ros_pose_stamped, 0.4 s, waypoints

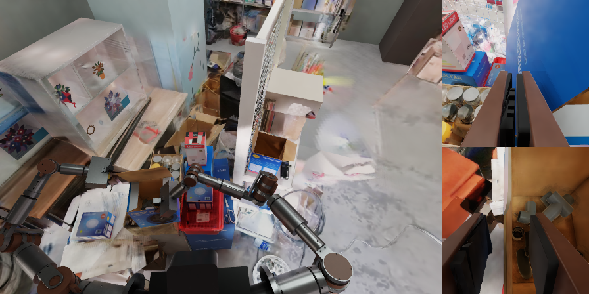R 368 228 440, -6 65 -76, 99 10 1, 24. L 500 389 549, 9 -89 -45, -100 -10 -1, 2. Camera -72 -57 1453, 62 -4 -78, -6 -100 0
right_pose: {position: {x: 0.3680, y: 0.2277, z: 0.4401}, orientation: {x: -0.628, y: -0.697, z: -0.234, w: 0.254}}
right_gripper: {position: 0.0242}
left_pose: {position: {x: 0.5000, y: 0.3886, z: 0.5491}, orientation: {x: 0.629, y: -0.574, z: 0.391, w: 0.350}}
left_gripper: {position: 0.0016}

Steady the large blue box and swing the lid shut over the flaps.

right_pose: {position: {x: 0.3662, y: 0.2243, z: 0.4603}, orientation: {x: -0.629, y: -0.696, z: -0.234, w: 0.255}}
right_gripper: {position: 0.0235}
left_pose: {position: {x: 0.4938, y: 0.3877, z: 0.5481}, orientation: {x: 0.630, y: -0.577, z: 0.388, w: 0.346}}
left_gripper: {position: 0.0007}
